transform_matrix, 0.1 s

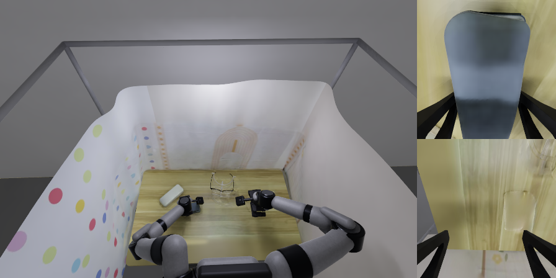R 335 -193 233, -1 -1 -100, 100 0 -1, 90. L 408 186 23, -3 0 -100, -98 -19 3, 70. Camera -49 69 1277, 64 -2 -77, -3 -100 1
right matrix: -0.001 1.000 -0.009 0.335 1.000 0.001 -0.006 -0.193 -0.006 -0.009 -1.000 0.233; gripper: 0.090
left matrix: 0.195 -0.980 -0.028 0.408 -0.981 -0.195 -0.003 0.186 -0.003 0.028 -1.000 0.023; gripper: 0.070

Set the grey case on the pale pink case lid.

right matrix: -0.001 1.000 -0.008 0.335 1.000 0.001 -0.007 -0.194 -0.007 -0.008 -1.000 0.233
left matrix: 0.187 -0.982 -0.018 0.410 -0.982 -0.187 -0.008 0.185 0.005 0.020 -1.000 0.024; gripper: 0.028
